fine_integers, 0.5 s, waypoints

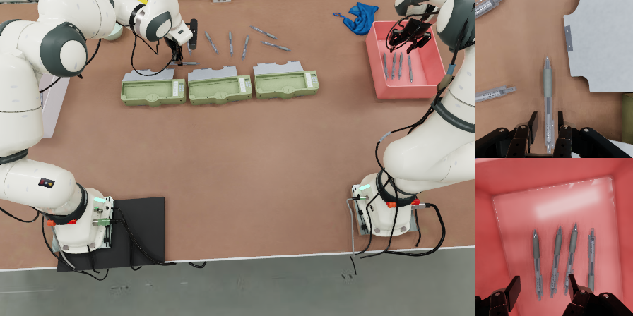R 561 -699 94, -2 1 -100, -18 -98 -1, 64. L 615 197 28, 0 0 -100, -100 7 0, 29. Camera -247 -3 1105, 35 -2 -94, -5 -100 0
56129,-69855,9362,-31207,2830,285,6372,61539,19725,2829,21461,-22905,-7,2932

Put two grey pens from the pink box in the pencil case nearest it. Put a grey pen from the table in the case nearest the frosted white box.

56992,-69433,4707,-31166,3003,67,6390,61541,19724,2816,21487,-22908,17,2984
